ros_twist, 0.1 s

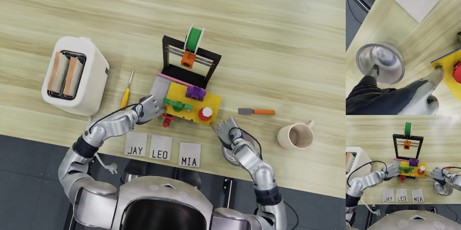R 226 -162 88, -2 -23 -97, 70 69 -17, 88, tips 6 44 137, 10 152 126, -11 81 86, -26 81 86, -39 85 77. L 261 115 84, 23 23 -95, 50 -86 -9, 91, tips -8 43 135, -11 156 125, 12 82 88, 27 82 88, 40 86 80. Camera 132 14 819, 17 1 -98, 19 -98 2

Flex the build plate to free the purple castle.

right_twist: {linear: {x: -0.010, y: 0.004, z: -0.021}, angular: {x: 0.00, y: 0.00, z: 0.00}}
right_gripper: {position: 0.091}
right_thumb: {thumb_x: 0.000, thumb_y: 0.000, thumb_z: 0.000}
right_index: {index_x: 0.000, index_y: 0.000, index_z: 0.000}
right_middle: {middle_x: 0.000, middle_y: 0.000, middle_z: 0.000}
right_ring: {ring_x: 0.000, ring_y: 0.000, ring_z: 0.000}
right_little: {little_x: 0.000, little_y: 0.000, little_z: 0.000}
left_twist: {linear: {x: 0.000, y: 0.000, z: 0.000}, angular: {x: 0.00, y: 0.00, z: 0.00}}
left_gripper: {position: 0.091}
left_thumb: {thumb_x: 0.000, thumb_y: 0.000, thumb_z: 0.000}
left_index: {index_x: 0.000, index_y: 0.000, index_z: 0.000}
left_middle: {middle_x: 0.000, middle_y: 0.000, middle_z: 0.000}
left_ring: {ring_x: 0.000, ring_y: 0.000, ring_z: 0.000}
left_little: {little_x: 0.000, little_y: 0.000, little_z: 0.000}
